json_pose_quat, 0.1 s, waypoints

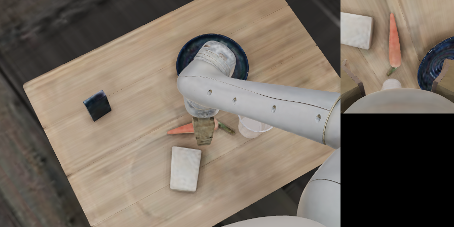R 478 -220 100, 1 -1 -100, 93 -36 1, 128. Camera 178 14 1238, 28 -14 -95, -45 -89 0
{"arm": {"position": [0.478, -0.220, 0.100], "rotation": [0.005, 0.824, 0.567, 0.000], "gripper": 0.128}}

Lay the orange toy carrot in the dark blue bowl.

{"arm": {"position": [0.470, -0.223, 0.088], "rotation": [0.000, 0.810, 0.587, 0.000]}}
